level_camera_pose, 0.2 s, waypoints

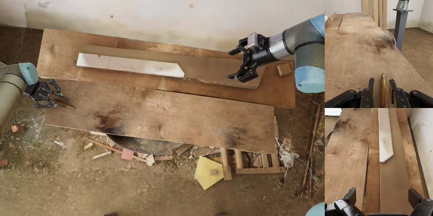R 236 784 368, -57 82 6, 11 1 99, 87. L -414 956 284, 81 48 -33, -37 0 -93, 27. Camera 973, 0 97 26, 100 0 0
R559696342443582506511501599087 L396739321581548467463500407027

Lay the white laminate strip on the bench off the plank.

R559696342443582506511501599088 L396739321581548467462500407026
